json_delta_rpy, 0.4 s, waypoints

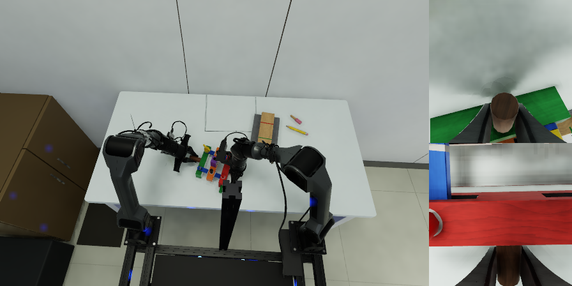R 240 -48 28, 0 0 -100, 97 -26 0, 20. L 301 140 30, 5 -64 -77, 93 -25 26, 21. Camera -179 21 1016, 49 3 -87, 4 -100 -1

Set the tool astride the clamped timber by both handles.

{"right": {"position": {"x": -1.0, "y": 0.4, "z": 26.1}, "rotation": {"roll": 0.1, "pitch": 0.0, "yaw": 0.0}, "grip": 0.00}, "left": {"position": {"x": -0.4, "y": 0.2, "z": 26.7}, "rotation": {"roll": 0.1, "pitch": 0.1, "yaw": 0.0}, "grip": 0.00}}
